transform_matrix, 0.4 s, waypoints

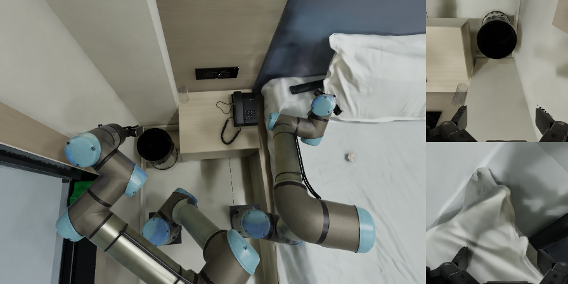R 522 -622 648, 41 -57 -71, 81 58 0, 88. L 380 273 801, 51 1 -86, -1 100 1, 87. Camera 74 0 1568, 29 -6 -96, -8 -100 3
right matrix: -0.410 0.813 0.412 0.522 0.577 0.582 -0.573 -0.622 -0.706 0.003 -0.708 0.648; gripper: 0.088
left matrix: -0.863 -0.009 0.505 0.380 -0.005 1.000 0.009 0.273 -0.505 0.006 -0.863 0.801; gripper: 0.087

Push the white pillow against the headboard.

right matrix: -0.410 0.814 0.413 0.522 0.576 0.581 -0.574 -0.647 -0.707 0.002 -0.707 0.649
